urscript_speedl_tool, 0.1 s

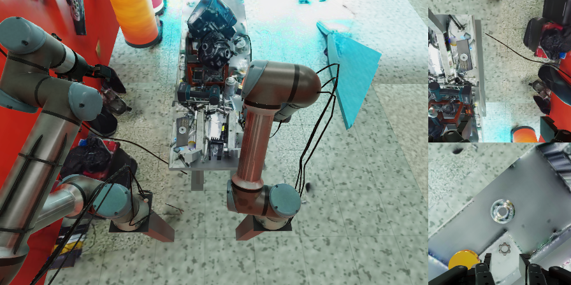R 209 1131 734, -1 100 0, -66 0 -75, 40. L -403 587 561, 0 89 46, -100 1 -2, 87. Camera 1203, 2 88 47, 100 -2 0

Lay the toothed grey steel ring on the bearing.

speedl(in_tool([0.000, 0.000, 0.000, 0.00, 0.00, 0.00]), a=5) # right
rq_move(140) # right
speedl(in_tool([0.000, 0.000, 0.000, 0.00, 0.00, 0.00]), a=5) # left
rq_move(1) # left
